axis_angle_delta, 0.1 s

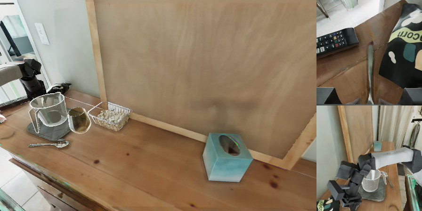R 424 312 33, 25 49 -83, 88 -48 -2, 33. Camera 71 -577 531, 75 35 -56, 45 -89 4

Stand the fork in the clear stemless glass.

position: 0.4 0.4 -1.9; rotation: -0.63 0.45 0.63 0.3; gripper: 3.3
